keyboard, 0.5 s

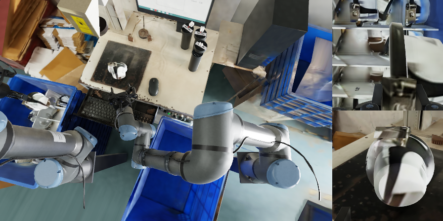R -255 763 333, -29 33 90, 95 0 31, 88. L -754 753 253, 1 100 0, 98 -1 -20, 28. Camera 868, 0 97 24, 100 0 0

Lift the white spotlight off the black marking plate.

R> d2 f2 w1 e1 L> a73 f109 s5 x28
